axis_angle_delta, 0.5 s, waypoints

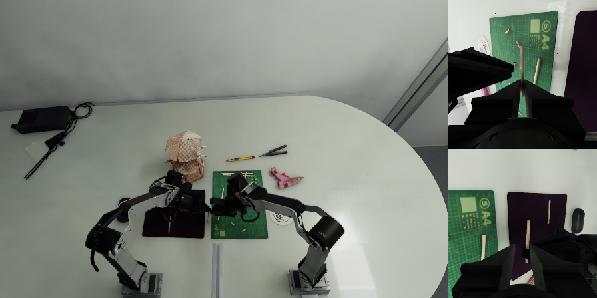R 231 30 89, -1 70 -72, 2 72 70, 20. L 249 56 78, -4 -76 -65, 1 65 -76, 3. Camera -106 -19 1015, 56 0 -83, -2 -100 -2

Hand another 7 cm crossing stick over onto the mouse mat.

right position: 9.3 -8.0 -0.5; rotation: -0.95 0.10 -0.30 23.8; gripper: 2.0
left position: -0.9 10.7 -1.3; rotation: 1.00 -0.05 0.00 32.7; gripper: 0.0
